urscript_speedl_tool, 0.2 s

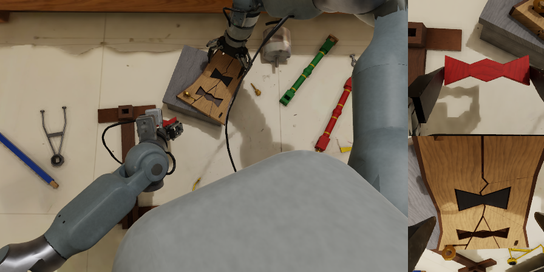R 61 1047 439, -20 92 -33, 86 0 -51, 101. L -124 1043 268, 1 85 53, 99 -8 12, 83. Camera 1203, 0 98 22, 100 0 0

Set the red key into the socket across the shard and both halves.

speedl(in_tool([0.000, 0.000, 0.000, 0.00, 0.00, 0.00]), a=5) # right
rq_move(1) # right
speedl(in_tool([0.046, 0.142, 0.035, -0.19, -0.08, 0.44]), a=5) # left
rq_move(149) # left
